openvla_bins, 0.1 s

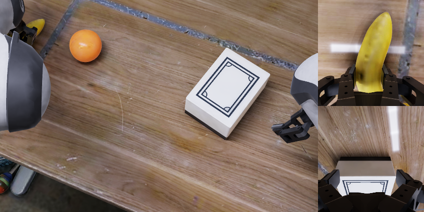R 259 13 982, -38 12 92, -60 72 -34, 85. L -342 -154 1194, 0 42 91, 93 33 -16, 35. Camera 1046, 0 -42 -91

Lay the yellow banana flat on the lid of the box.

128 128 128 128 128 128 255 136 126 115 128 128 129 1
